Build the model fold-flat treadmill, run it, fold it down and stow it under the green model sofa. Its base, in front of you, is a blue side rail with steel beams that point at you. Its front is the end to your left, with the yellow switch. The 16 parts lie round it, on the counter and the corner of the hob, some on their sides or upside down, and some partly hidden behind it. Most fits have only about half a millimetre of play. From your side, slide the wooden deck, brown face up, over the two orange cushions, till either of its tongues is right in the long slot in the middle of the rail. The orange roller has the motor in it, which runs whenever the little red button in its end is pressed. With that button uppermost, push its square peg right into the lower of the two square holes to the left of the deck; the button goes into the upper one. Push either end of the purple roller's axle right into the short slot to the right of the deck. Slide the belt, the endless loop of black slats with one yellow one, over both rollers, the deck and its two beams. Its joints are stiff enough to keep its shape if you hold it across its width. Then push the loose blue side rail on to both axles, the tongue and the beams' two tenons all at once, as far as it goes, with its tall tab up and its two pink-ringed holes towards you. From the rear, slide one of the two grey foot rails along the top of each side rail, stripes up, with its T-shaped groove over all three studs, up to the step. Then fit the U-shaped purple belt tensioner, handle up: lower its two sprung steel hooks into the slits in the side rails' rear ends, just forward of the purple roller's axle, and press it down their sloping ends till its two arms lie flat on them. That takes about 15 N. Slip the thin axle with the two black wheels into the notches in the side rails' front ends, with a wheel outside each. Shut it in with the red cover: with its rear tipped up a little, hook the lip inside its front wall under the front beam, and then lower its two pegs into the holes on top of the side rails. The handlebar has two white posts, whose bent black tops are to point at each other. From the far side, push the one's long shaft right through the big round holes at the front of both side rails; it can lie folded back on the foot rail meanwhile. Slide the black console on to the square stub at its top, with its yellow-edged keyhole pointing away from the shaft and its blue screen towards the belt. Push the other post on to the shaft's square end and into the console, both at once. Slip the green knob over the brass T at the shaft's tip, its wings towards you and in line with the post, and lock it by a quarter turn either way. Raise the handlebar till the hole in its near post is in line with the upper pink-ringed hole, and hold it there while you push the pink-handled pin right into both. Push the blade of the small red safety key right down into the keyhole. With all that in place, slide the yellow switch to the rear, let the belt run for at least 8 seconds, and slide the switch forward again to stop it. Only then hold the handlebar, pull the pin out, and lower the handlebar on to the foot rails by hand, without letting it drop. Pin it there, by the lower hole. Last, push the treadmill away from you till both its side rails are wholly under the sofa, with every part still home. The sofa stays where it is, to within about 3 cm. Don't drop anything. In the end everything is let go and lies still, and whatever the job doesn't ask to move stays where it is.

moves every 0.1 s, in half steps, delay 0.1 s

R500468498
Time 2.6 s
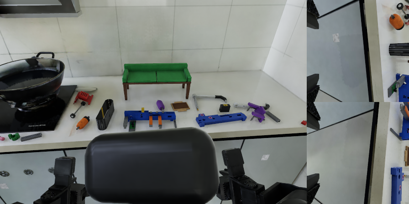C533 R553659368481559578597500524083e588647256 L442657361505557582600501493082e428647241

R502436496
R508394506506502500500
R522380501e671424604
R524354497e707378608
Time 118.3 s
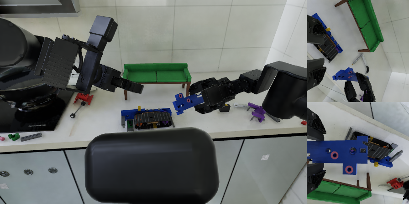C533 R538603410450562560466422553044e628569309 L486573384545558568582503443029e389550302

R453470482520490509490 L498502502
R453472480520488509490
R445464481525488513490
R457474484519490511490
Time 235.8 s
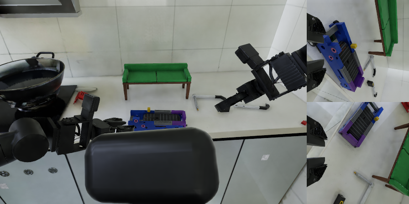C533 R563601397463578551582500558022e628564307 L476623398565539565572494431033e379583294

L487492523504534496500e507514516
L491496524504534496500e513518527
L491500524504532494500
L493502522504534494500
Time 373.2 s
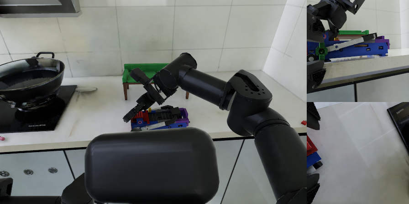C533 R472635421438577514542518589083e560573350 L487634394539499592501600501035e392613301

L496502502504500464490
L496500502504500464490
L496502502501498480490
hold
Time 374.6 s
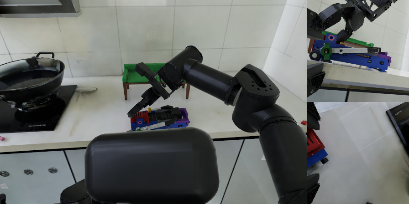C533 R478629421438577513542519589083e563569350 L484635392537489592522597503046e392618294

R502490506 L497500478
R502492506 L499500478
R502492506 L501498480
R502492506 L501498482
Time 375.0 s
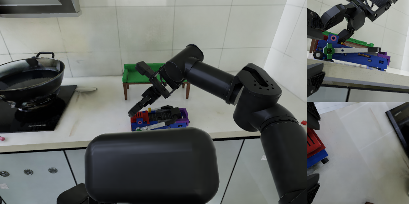C533 R478629421438577513542519589083e564569350 L483635388537489592522597503046e390618292

R502492506 L501500484
R502492506 L501500484
R502492506 L501498484
R502496506 L501498488
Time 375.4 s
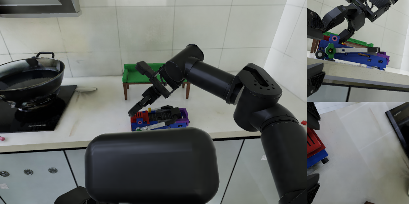C533 R478628421438577513542518589083e564569350 L482636386537489592522597503046e389617291

R500498504 L502496492
L506496494
L506496496
L506496496
L506496496
L506496496
L506496496
L506496496
L506498496
L504498498
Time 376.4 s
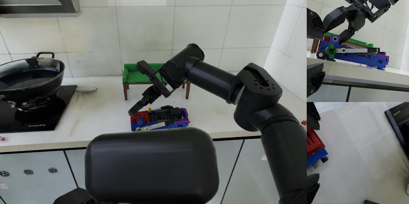C533 R478628422438577514542518589083e564569350 L482636385537489592522597503046e389617291

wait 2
L498496500e498498500
L490490506500496494500e498498500
L475482515499490488500e498496500
L463474520499486484500e496494500
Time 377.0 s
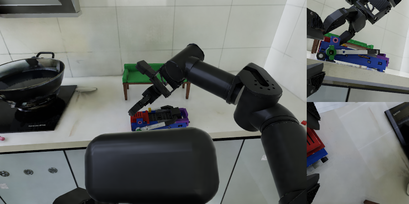C533 R478628422438577514542518589083e564569350 L480634386534488593526596503046e389617290

L453466522499484482500e494492498
L443466523497482480500e492490498
L439462521495478478500e492490498
L437462517495476476500e494490500
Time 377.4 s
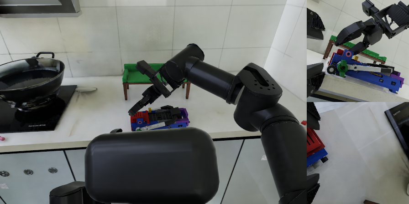C533 R478628422438577514542518589083e564569350 L470627391519486597540592505046e388615290

L437462511497478476500e492488498
L438466505497478478500e490488496
L442468499495480480500e492488498
L448470493495482482500e492488498
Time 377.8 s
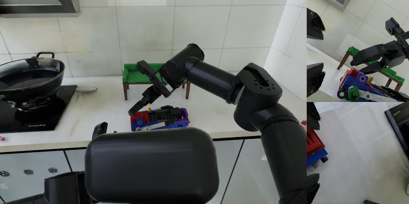C533 R478628422438577514542518589083e564569350 L458621392502487599554584510046e387613290

L452472492497482486500e492488498
L461476488495484488500e494492500
L469478488494488490500e494492498
L475480489498490492500e494492496
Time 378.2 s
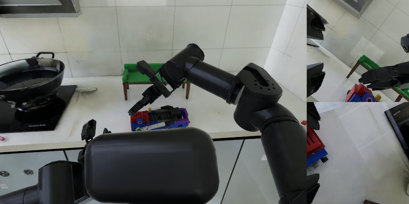C533 R478628422438577514542518589083e564569350 L450616389490491599560579513046e385611290

L481488489498492494500e496494498
L488494493e496496498
L494496498e498496498
L496502500
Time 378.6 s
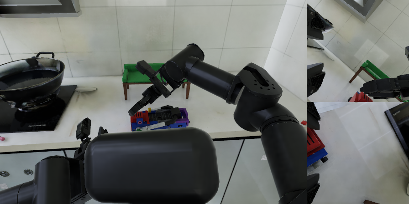C533 R478628422438577514542518589083e564569350 L447614388486492599562577515046e385610290

hold
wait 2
L492474490492496498500
L487446479484490495500
L477424483480486491500
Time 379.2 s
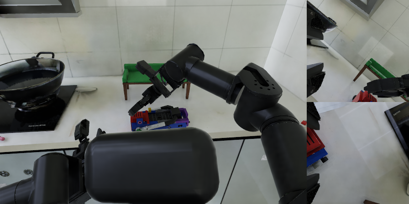C533 R478628422438577514542518589083e564569350 L445611385482500598562578511046e385609292

L462436490477490487500
L468458498485494489500
L480468503e466410502
Le478434501
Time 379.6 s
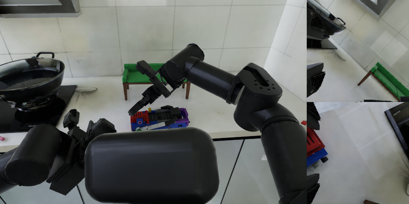C533 R478628422438577514542518589083e564569350 L441603384479511597567574506046e385603296

L496498500
hold
hold
hold
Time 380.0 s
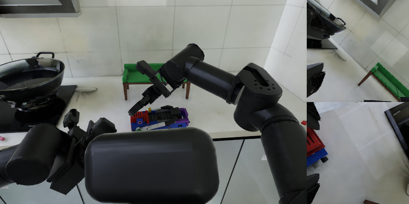C533 R478628422438577514542518589083e564569350 L441603384479511597566575506046e382596296

hold
L490490492500496492479
L490490492500496492479
L496492496500498498484e488446495
